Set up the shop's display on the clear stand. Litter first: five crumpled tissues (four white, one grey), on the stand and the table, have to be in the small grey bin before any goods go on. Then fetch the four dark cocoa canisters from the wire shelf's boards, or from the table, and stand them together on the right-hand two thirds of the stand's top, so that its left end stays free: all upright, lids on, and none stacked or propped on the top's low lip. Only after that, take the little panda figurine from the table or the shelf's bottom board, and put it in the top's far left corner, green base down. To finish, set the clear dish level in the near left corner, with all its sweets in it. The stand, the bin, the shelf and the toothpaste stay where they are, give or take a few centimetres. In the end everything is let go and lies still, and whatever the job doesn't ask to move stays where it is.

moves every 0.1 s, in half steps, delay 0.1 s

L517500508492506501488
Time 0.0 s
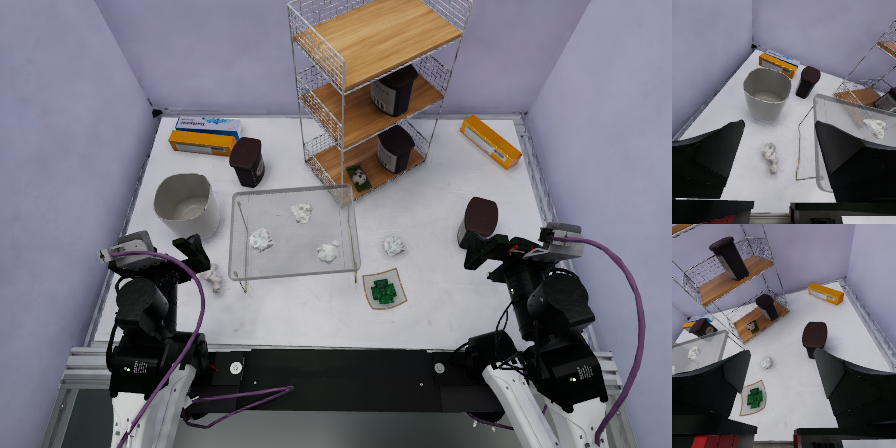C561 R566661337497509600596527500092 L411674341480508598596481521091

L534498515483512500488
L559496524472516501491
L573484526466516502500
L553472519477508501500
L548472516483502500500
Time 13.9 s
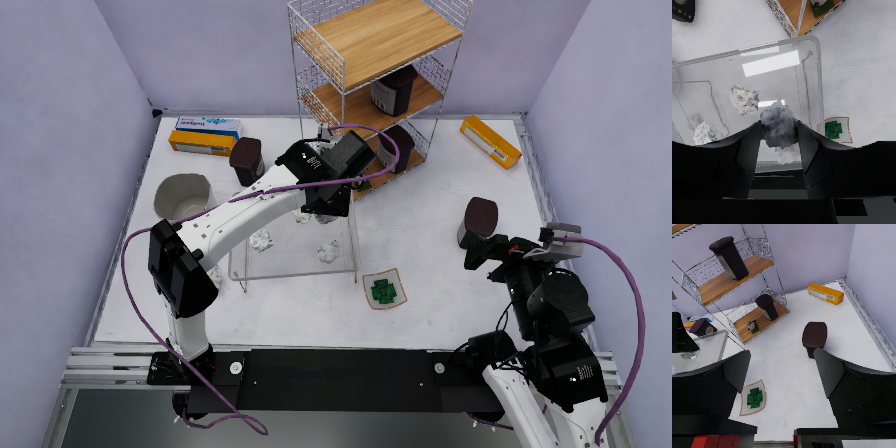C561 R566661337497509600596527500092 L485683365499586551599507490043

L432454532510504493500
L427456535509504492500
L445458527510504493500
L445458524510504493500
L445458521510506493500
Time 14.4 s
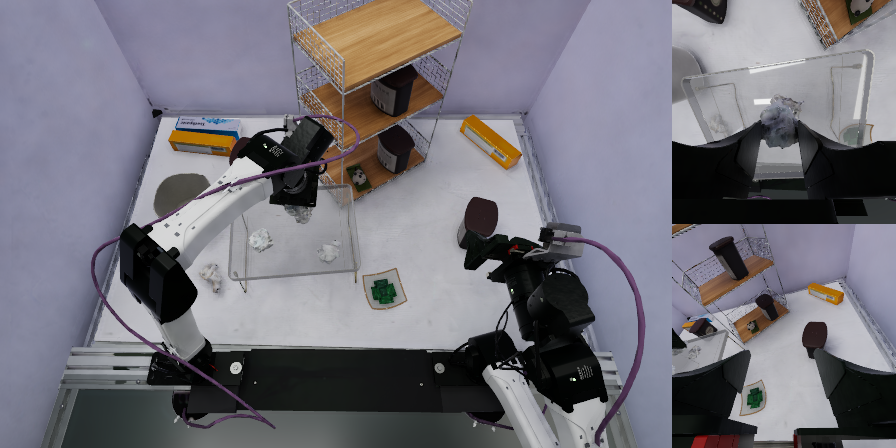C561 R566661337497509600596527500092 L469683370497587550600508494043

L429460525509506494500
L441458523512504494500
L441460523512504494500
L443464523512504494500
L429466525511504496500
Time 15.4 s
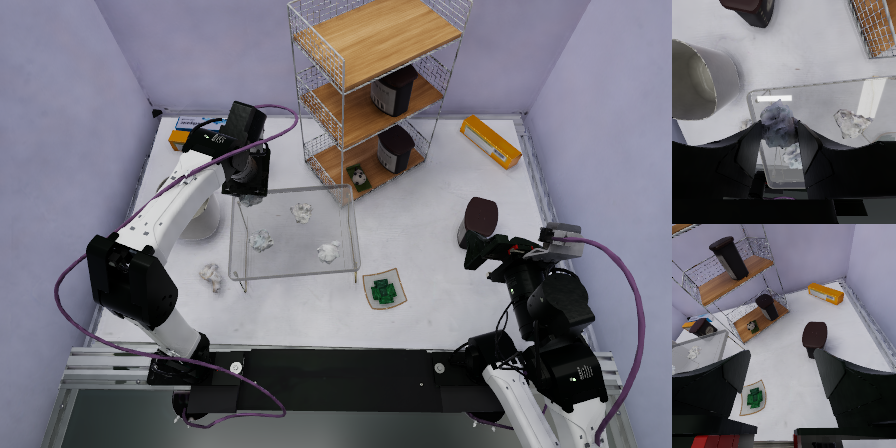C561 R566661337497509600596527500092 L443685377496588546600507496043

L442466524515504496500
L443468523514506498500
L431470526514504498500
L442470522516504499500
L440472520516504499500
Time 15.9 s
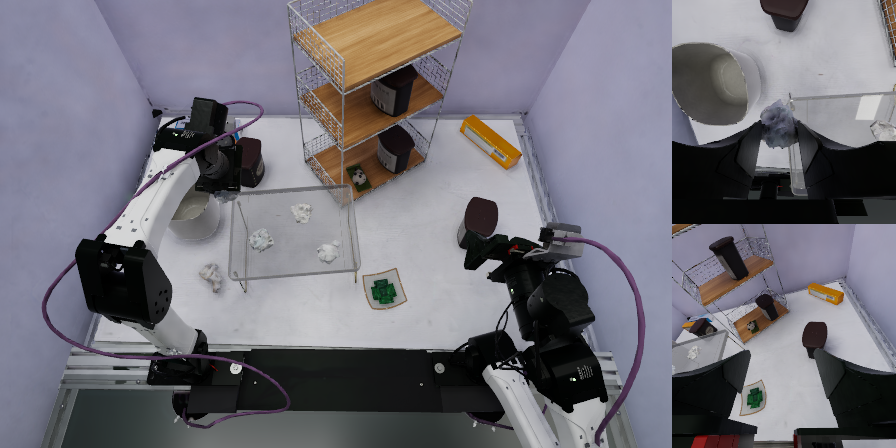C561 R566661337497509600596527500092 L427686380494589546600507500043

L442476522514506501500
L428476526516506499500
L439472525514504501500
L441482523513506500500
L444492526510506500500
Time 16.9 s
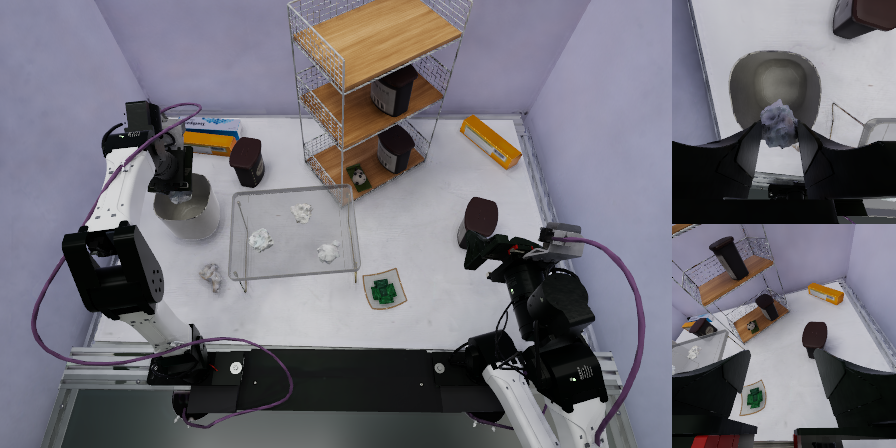C561 R566661337497509600596527500092 L399693383493590544600506504043

L497520520500508497500
L502526521497506498500
L501524518497504498500
L501516516497502498500
L501506516
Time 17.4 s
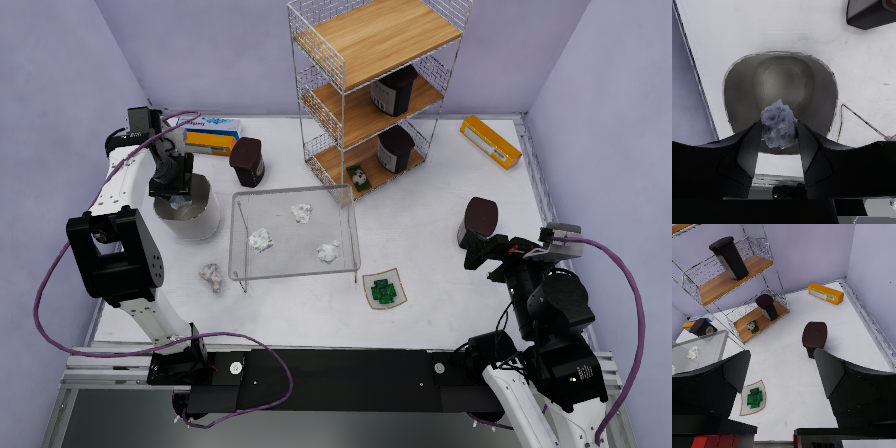C561 R566661337497509600596527500092 L398701384495593537600505502043

L501502516503502500500
L501498516504502498500
L502500514504502498500
L502502514501502498500
L500500513
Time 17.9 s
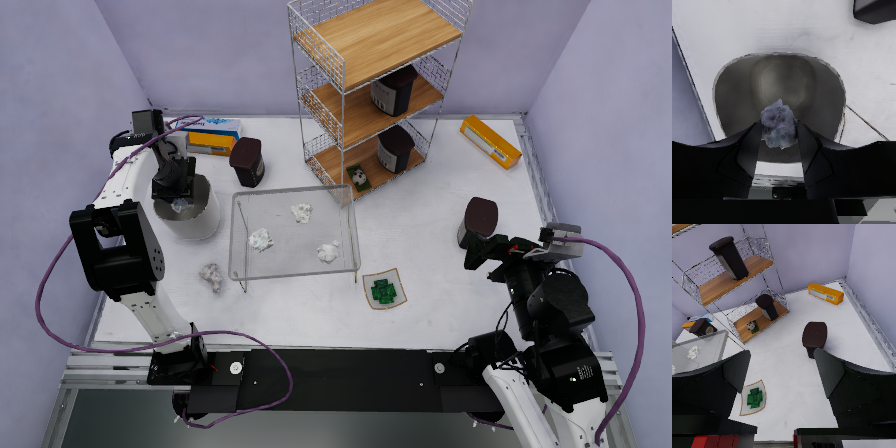C561 R566661337497509600596527500092 L398705384496594534600504502043

L500494513
L502486514506502499500
L502482514507502500500
L502482514507502500500
L502482514507502500500
L502482514507502500500
L500482513507502500500
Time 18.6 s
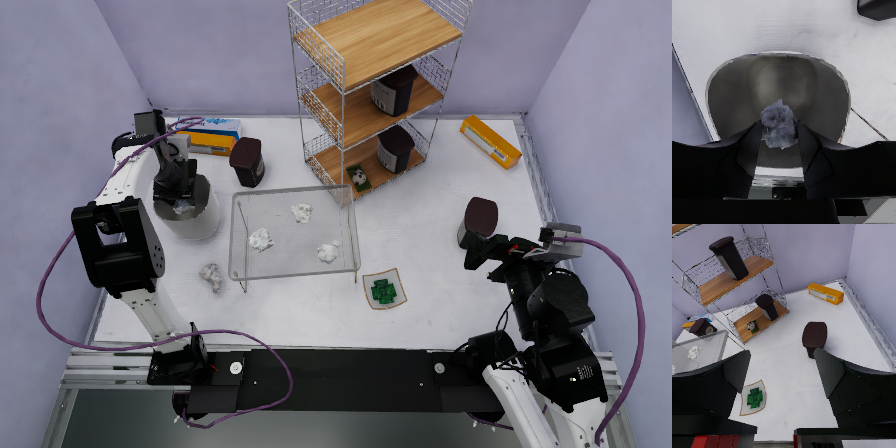C561 R566661337497509600596527500092 L398707384497595532600503501043

L500484513507502500500
L499484512506502502500
L500488507
L500492503
L500496500
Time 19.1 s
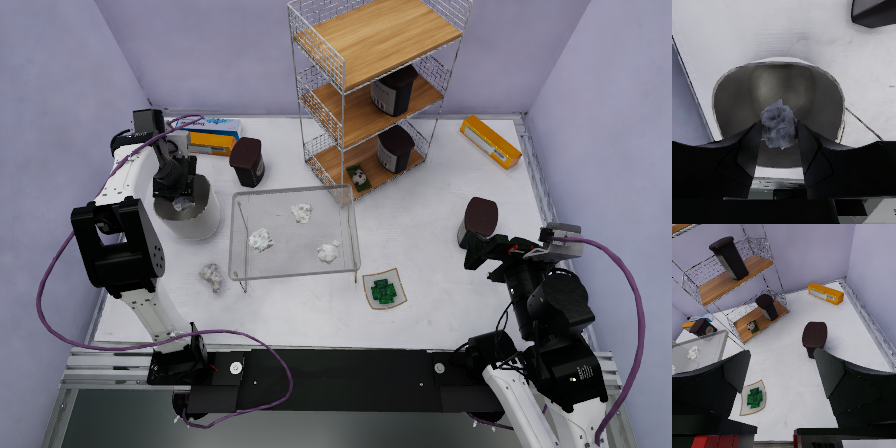C561 R566661337497509600596527500092 L398705386497594535600503500043

L501496498
hold
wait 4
L498512496496500499500
L498528496491498498500
L498544493487498498500
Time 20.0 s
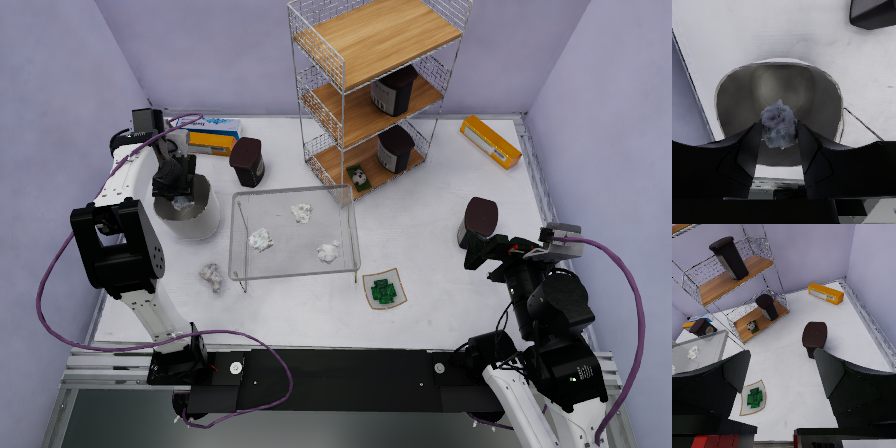C561 R566661337497509600596527500092 L398704386497593535600504500043

L499556492484498495500
L499556492484498495500
L499560492481498496500
L500556490484500495500
L500554490484500495500
L500550490484500495500
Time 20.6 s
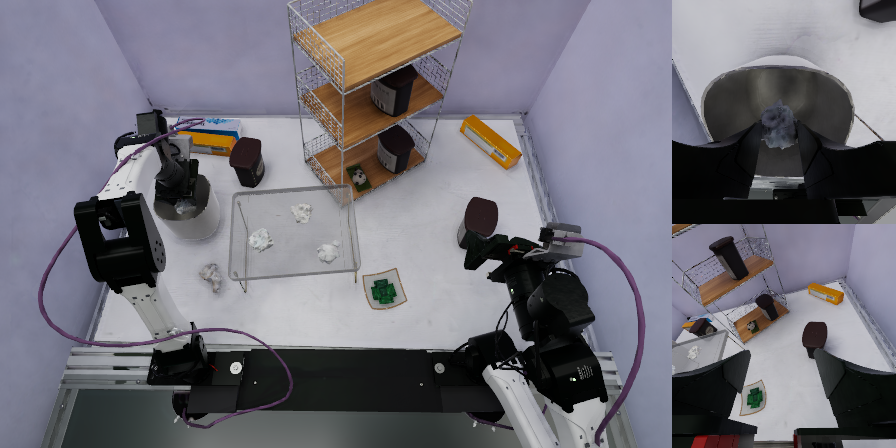C561 R566661337497509600596527500092 L398709386498595530600502500043

L500550490485498496500
L500548490485498496500
L500548490485498496500
L500546490485498496500
L502542491487498498500
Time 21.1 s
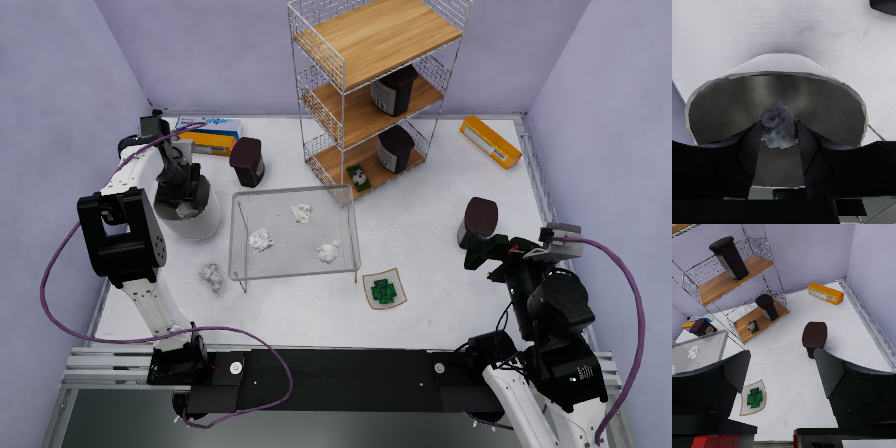C561 R566661337497509600596527500092 L397713385498596527600502500043

L502534491490498497500
L500528493490500497514
L500528493491498498512
L500528493491498498509
L500524493491500498500
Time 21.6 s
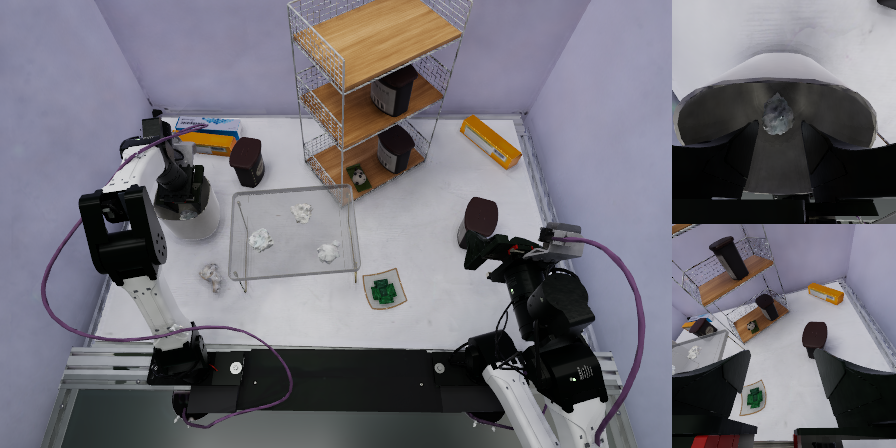C561 R566661337497509600596527500092 L397715385499597525600501500054

L499516494494498498500
L501508496
hold
hold
hold
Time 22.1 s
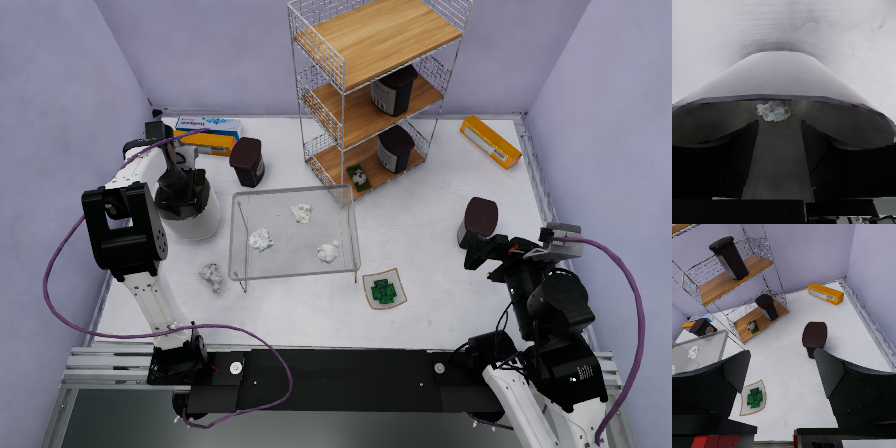C561 R566661337497509600596527500092 L397718384499598522600501500054

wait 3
L500482500504500501500
L500468503509500502500
L500438507518500503500
L502408511526502505500
L502380511534502508500
L503368510538502509500
L516386499532502507519
L528406493525502503519
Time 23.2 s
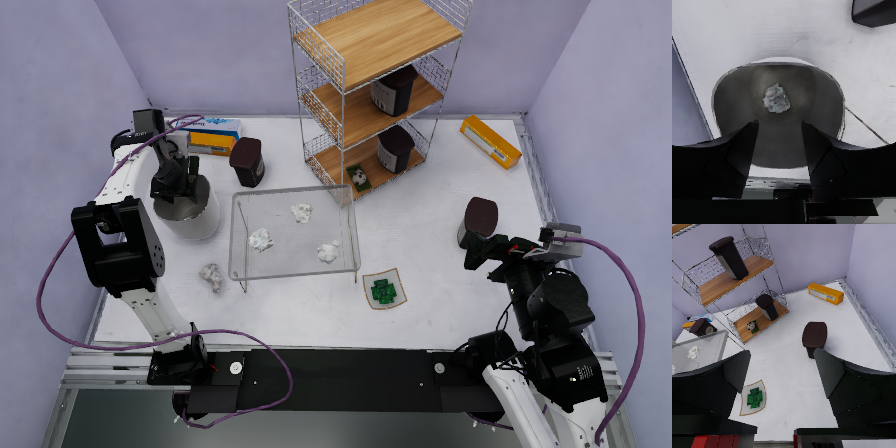C561 R566661337497509600596527500092 L398703386496593536600504500056

L555422479514502501515
L579432464507504500500
L591440458
L588444456500502500500
L578450456
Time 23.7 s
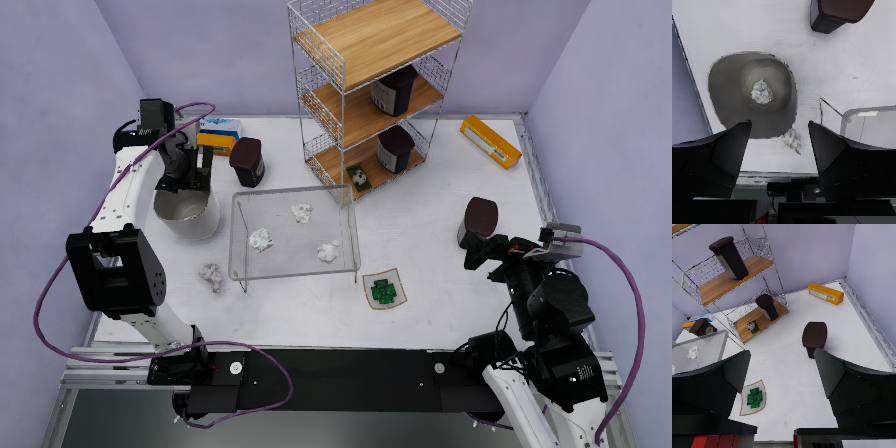C561 R566661337497509600596527500092 L410690382498590544600504496073

L572462456496498499500
L575466459
L577464460500498500500
L578466458501498498500
L577468460503498500500
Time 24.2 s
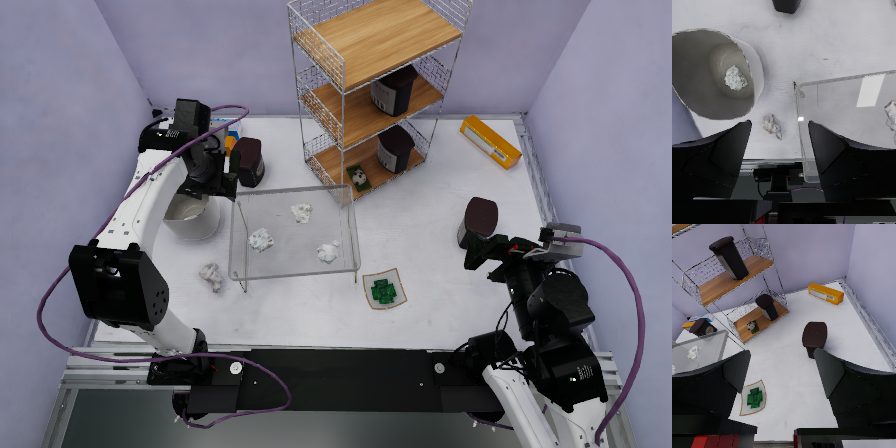C561 R566661337497509600596527500092 L427686375501592540600503492073

L576474462501498498500
L576476462
L576478462503498500500
L576478462503498500500
L574478460
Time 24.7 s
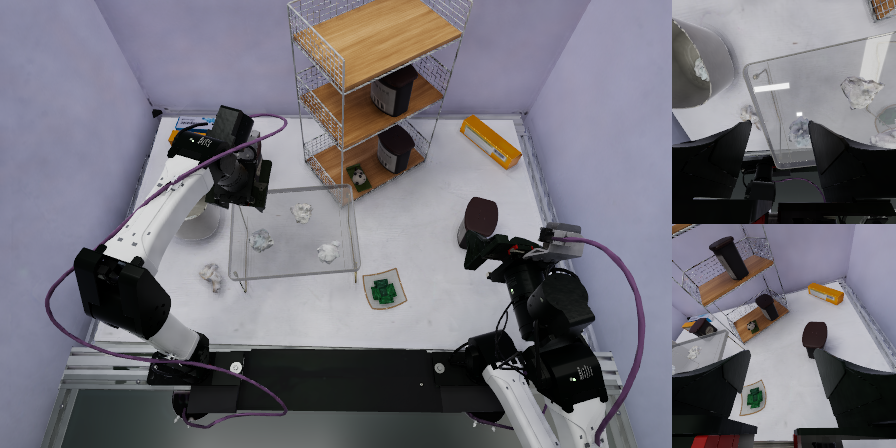C561 R566661337497509600596527500092 L444684367503593537599502487073

L574478460503496500500
L573480462503496500500
L571482461503498500500
L573488462
L573496462499496502500
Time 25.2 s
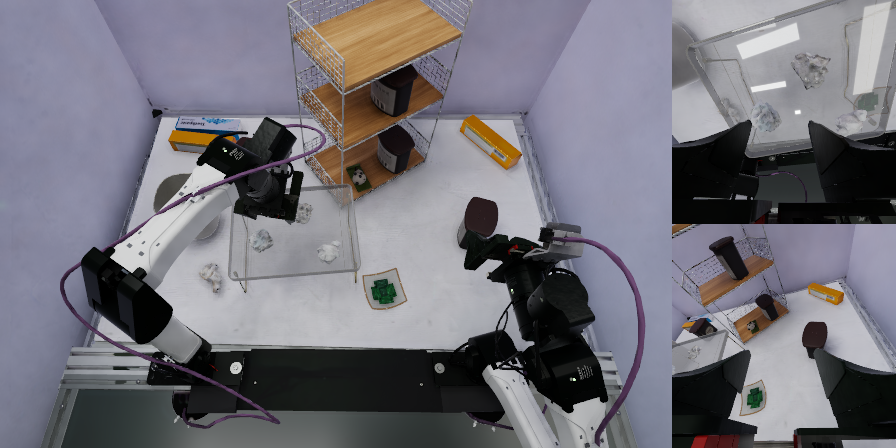C561 R566661337497509600596527500092 L461681358506593537598500482073

L573500462499496502500
L572500464499496502500
L565500463500496503500
L545498476
L536498482503494502500
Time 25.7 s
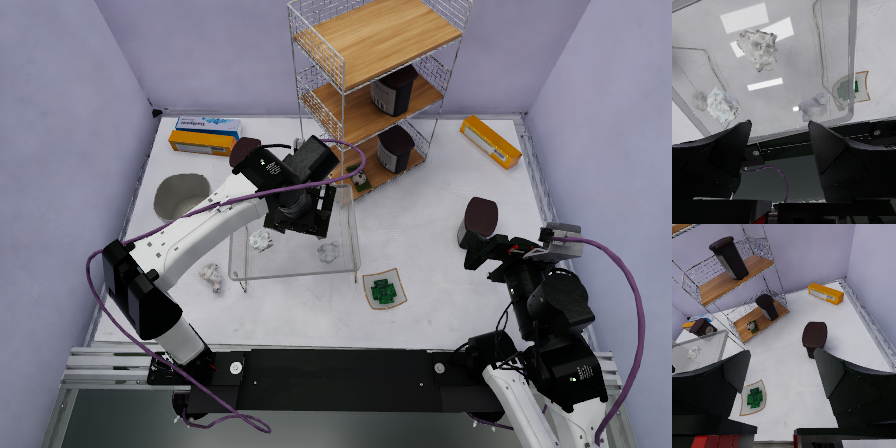C561 R566661337497509600596527500092 L475681350508593535598499479073

L528500486503494502500
L528498486503496502500
L530498487
L523500492
L515500496505496504500
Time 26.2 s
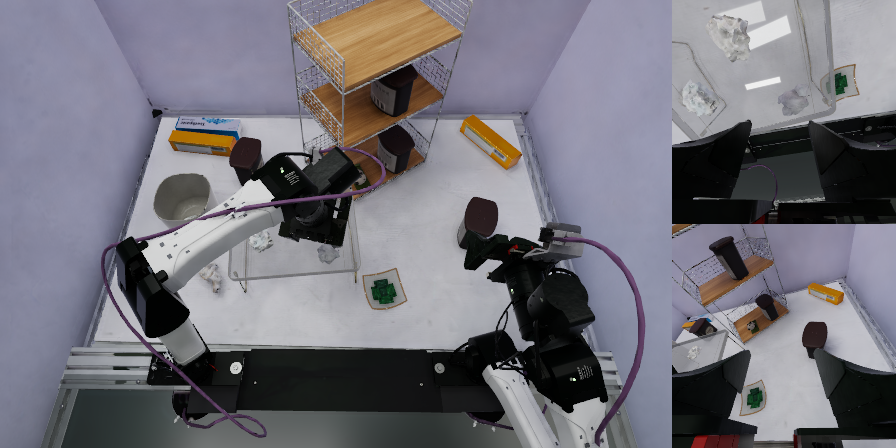C561 R566661337497509600596527500092 L484681345509594534598499478073

L512500497505496504500
L511500498505498504500
L513498500
L513500500
L506500502
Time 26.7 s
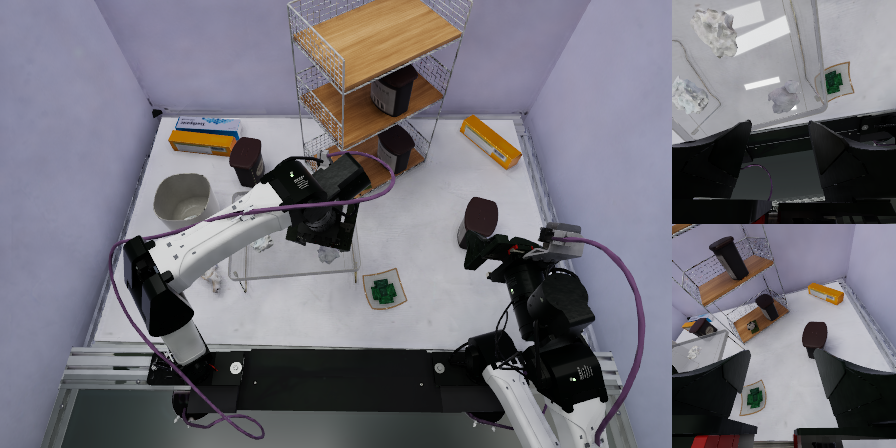C561 R566661337497509600596527500092 L487681343509594534598499478073

hold
L498498506
L497498508
L497498508
L498500506
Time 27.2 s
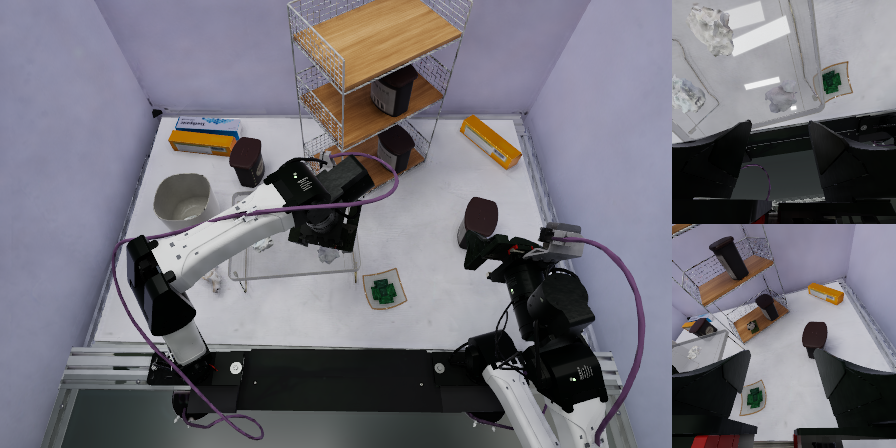C561 R566661337497509600596527500092 L488681342508593535598499478073

L498500503
hold
hold
hold
hold
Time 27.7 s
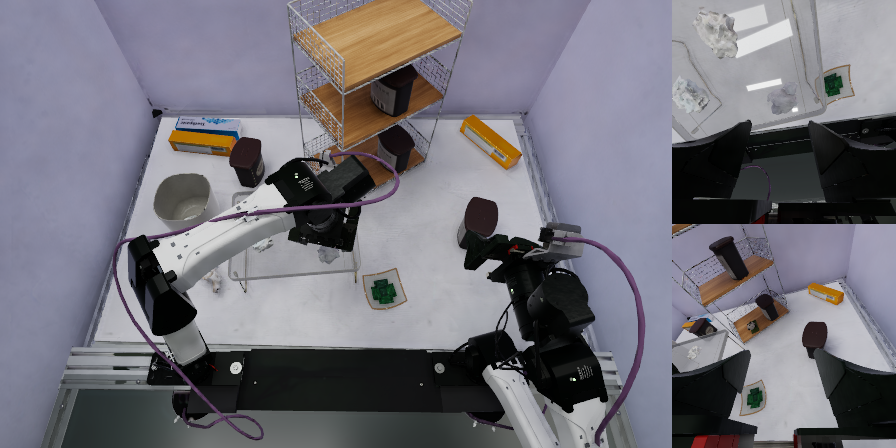C561 R566661337497509600596527500092 L487681343507593536598501479073

hold
L504520508498500499505
L506538515498500499505
L509556519
L508568516
L508566513
L506550515
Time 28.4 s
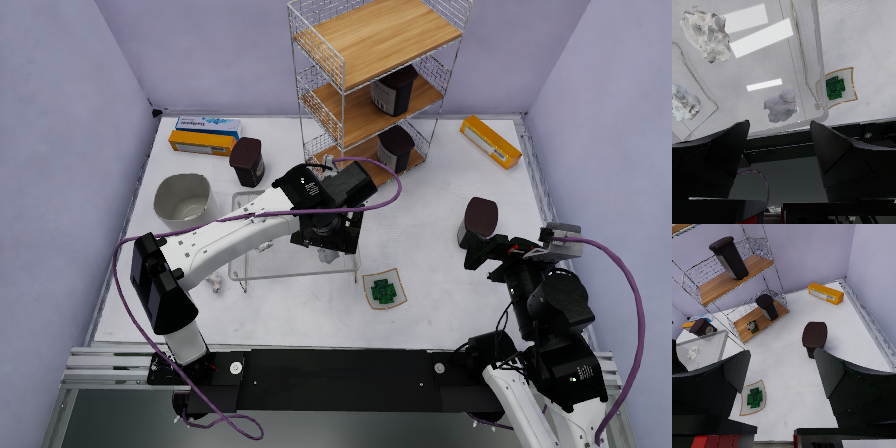C561 R566661337497509600596527500092 L488687344506593536598502479078

L505542514
L504536511
L501536508
L499534504
L499530504
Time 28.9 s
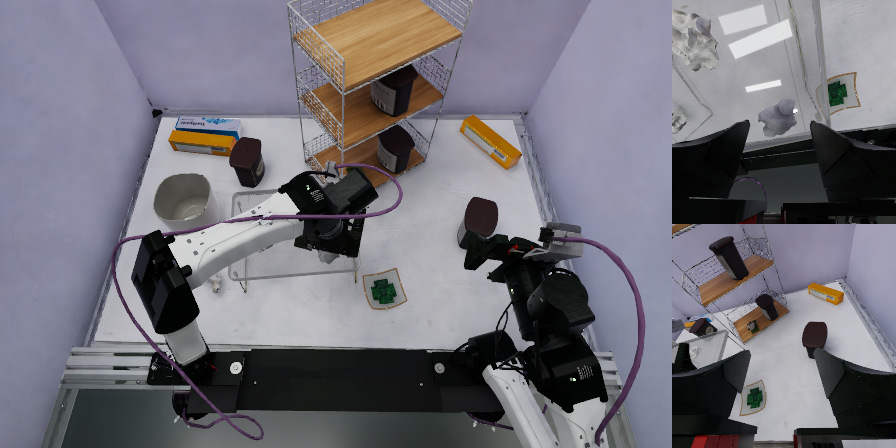C561 R566661337497509600596527500092 L490692345507593537598501479078

L496530502
L496528502
L495528504
L496526502
L496522502497502500494
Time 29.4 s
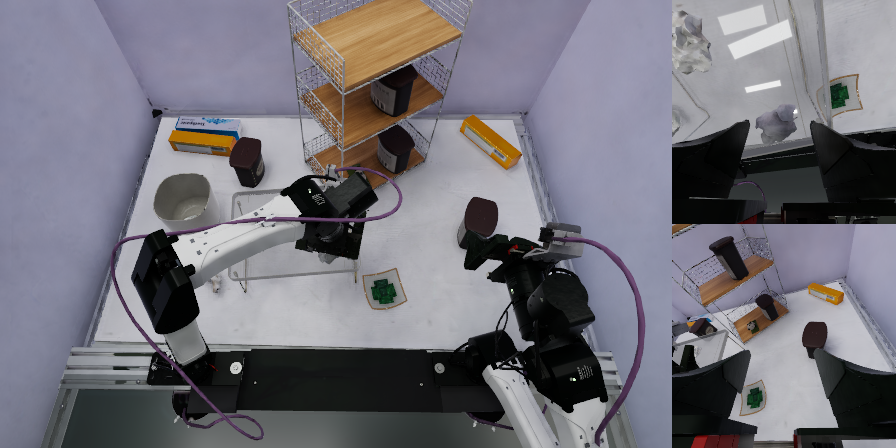C561 R566661337497509600596527500092 L490695345507593537598500479078

L494520501497502500494
L494518501497502500488
L493518500497502500488
L493518500497502500488
L493518500496502502488
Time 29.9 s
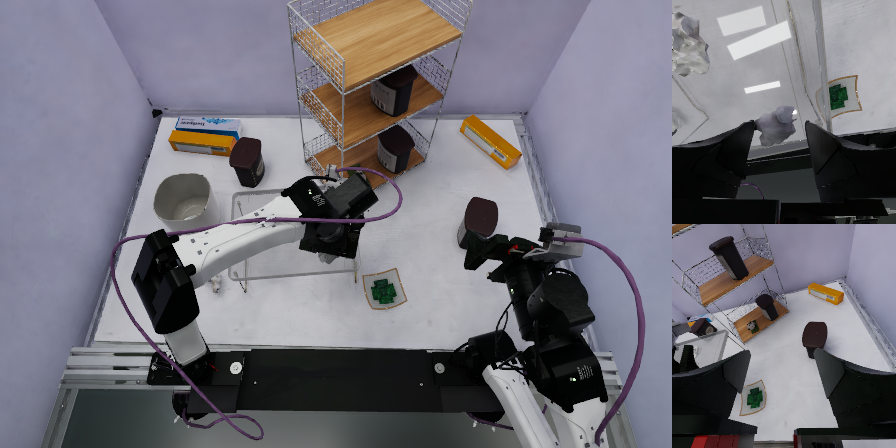C561 R566661337497509600596527500092 L490696346508593537598500479062

L493512500497502500488
L493512500498502503488
L492512497498502503488
L495512496496502502488
L496512495496500502488
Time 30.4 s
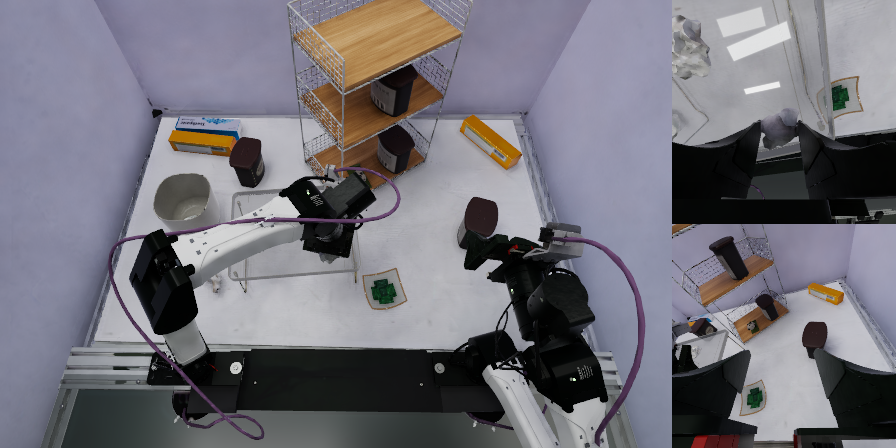C561 R566661337497509600596527500092 L490696346508592537598500479044

L496512495496500502488
L496512495496500502494
L496512495496500502494
L496512495495500504494
L496512495495500504504
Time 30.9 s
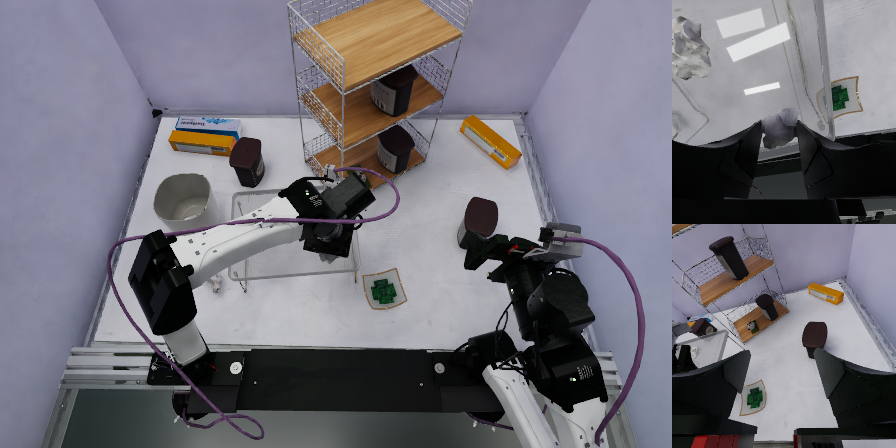C561 R566661337497509600596527500092 L490696346509592538598499479042

L496512495
L496512495
L496512495
L496512495
L496512495
L496512495
L496512495
L496512495
L496512495
L496512495
L496512495
L496494495
L496474495
L484458498
L474442501498500503500
L453432513502498501500
L437428521506498499500
L439430519505498496500
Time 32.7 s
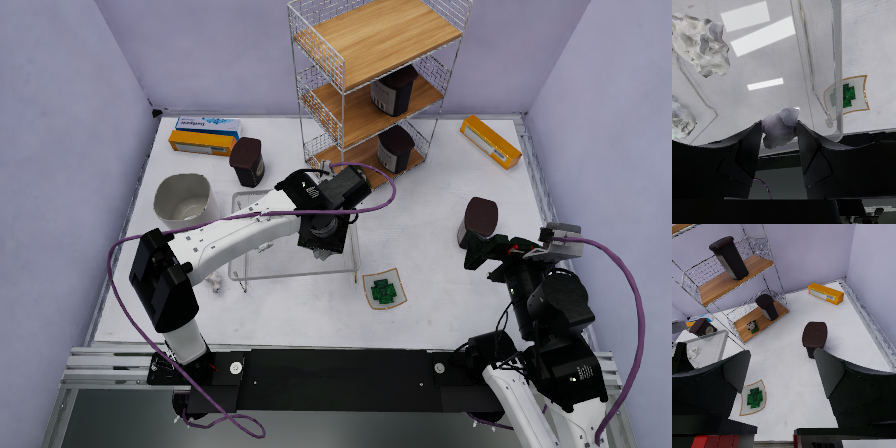C561 R566661337497509600596527500092 L485694348504594535598503480042

L433428523509498494500
L431436523509500494500
L424444526508500496500
L419450529507500498500
L419456529506500499500
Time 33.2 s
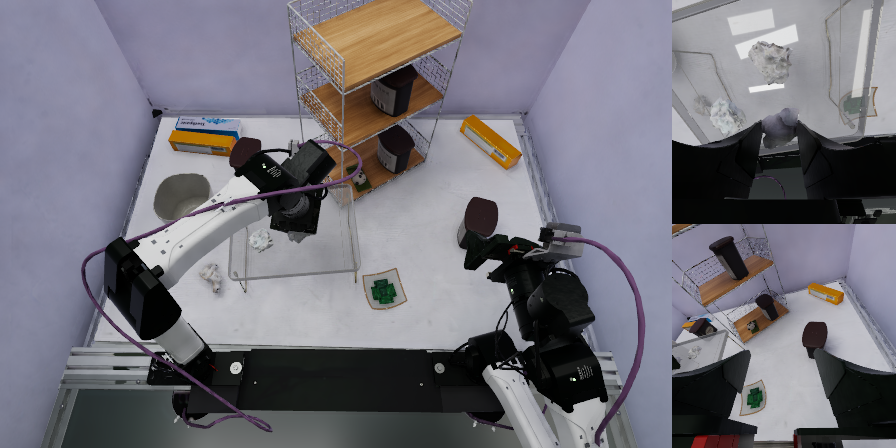C561 R566661337497509600596527500092 L471686355504592539599502486042

L423458530507502500500
L423464530507502500500
L422468532507502500500
L423470533508502499500
L424476536508502499500
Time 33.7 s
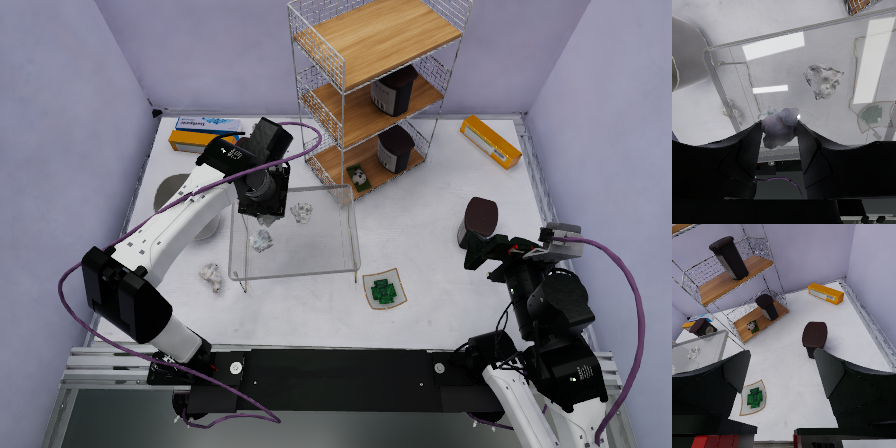C561 R566661337497509600596527500092 L454683362500592540599504490042

L427480538511502498500
L429480539512504497500
L430482540512504497500
L431482543515504496500
L432482544517504498500
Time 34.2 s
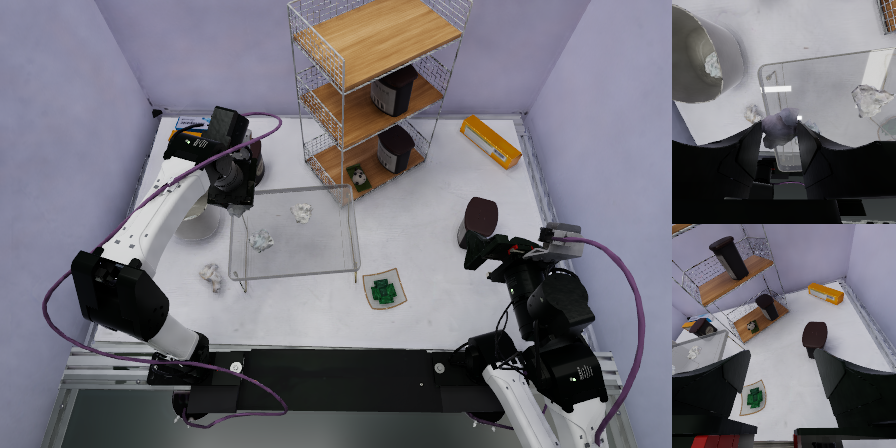C561 R566661337497509600596527500092 L439684368497592540600505495042

L432488544516504499500
L431488546516504499500
L430492548516504499500
L430498548513504500500
L430506548513504500500
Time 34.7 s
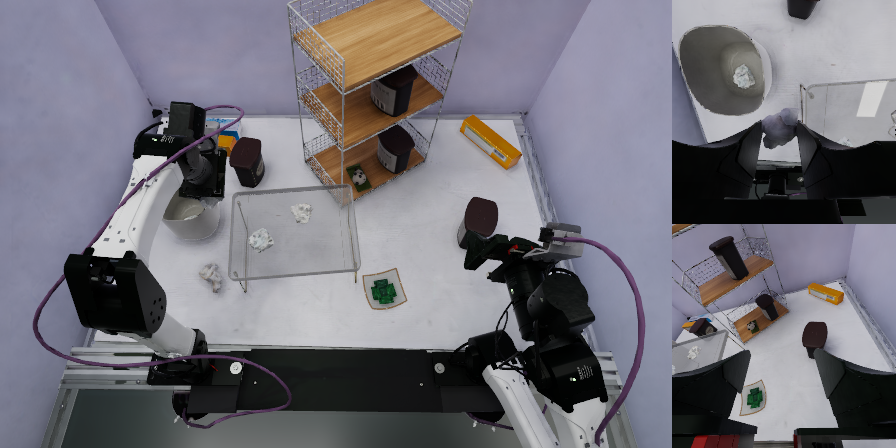C561 R566661337497509600596527500092 L420685375495589544600506499042

L431510549510504500500
L430510548510504500500
L429508549510504500500
L445500544510506500500
L455502541508506499500
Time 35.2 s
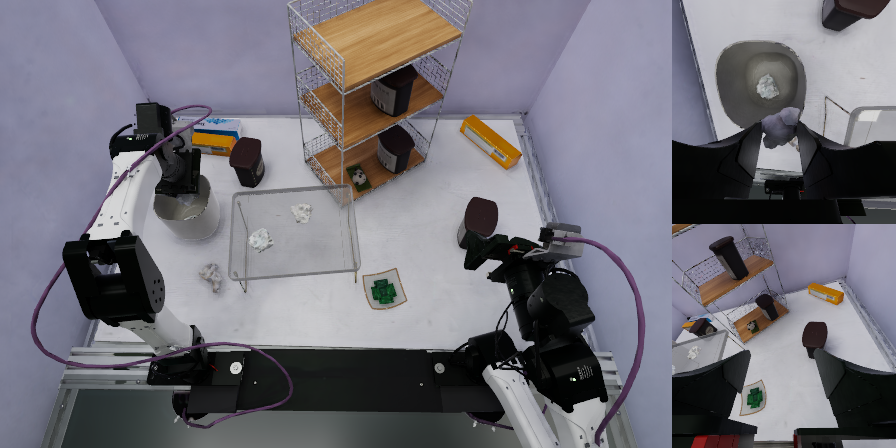C561 R566661337497509600596527500092 L404691381493590544600507503042

L465504541508506499500
L479524539500506497500
L488542536494506495500
L499546529489504494500
L503540527492504494500
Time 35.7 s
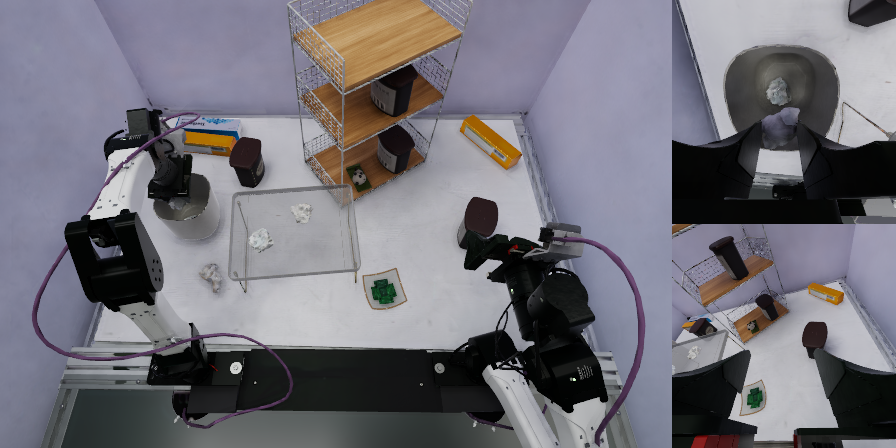C561 R566661337497509600596527500092 L397701383494593537600505502042

L504510528
L504488528507504498500
L504474528511504498500
L504470528513502500500
L504470528513502500500
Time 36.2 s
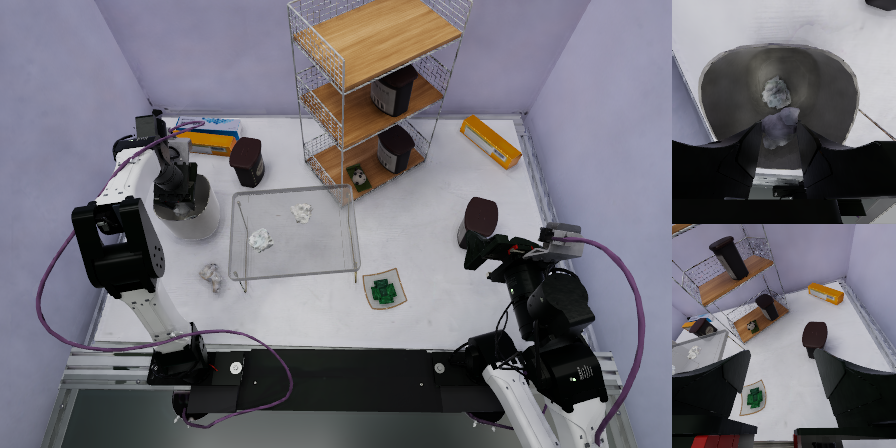C561 R566661337497509600596527500092 L397708383496595530600504501042

L504470528511502498500
L505484524507502498500
L504504515500502497500
L504532501491500496500
L503552492484500495500
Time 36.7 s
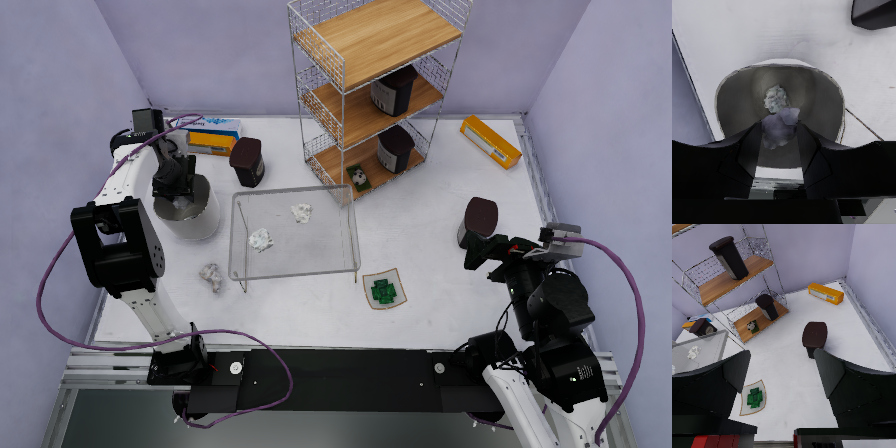C561 R566661337497509600596527500092 L397705386496594535600504500042

L503542492487500498500
L503536492490500497500
L503528492491500498500
L503528492491500498500
L504532491490500497500
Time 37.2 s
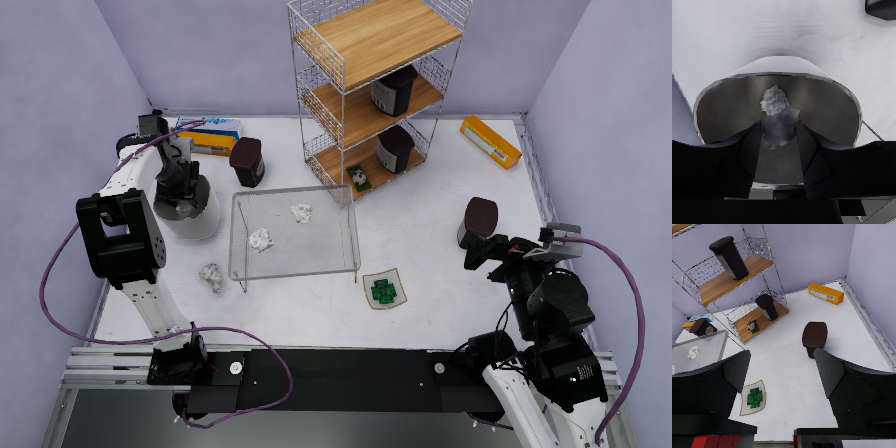C561 R566661337497509600596527500092 L397711386498596529600502500042

L504530491490500497500
L504528491491500498500
L504526491491500498500
L504524491491500498500
L504520491491500498500
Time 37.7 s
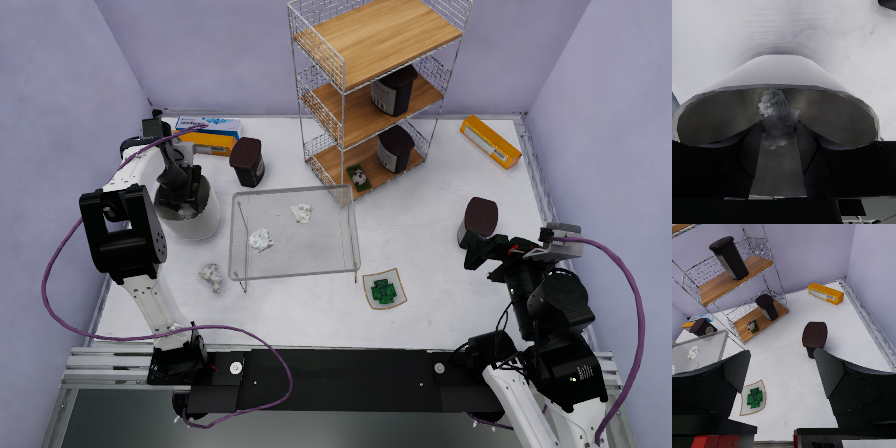C561 R566661337497510600596527500092 L397716385499597525600501501042

L503516492494500498500
L503510492496500499514
L505506494496500499512
L505506494496500499509
L505506494
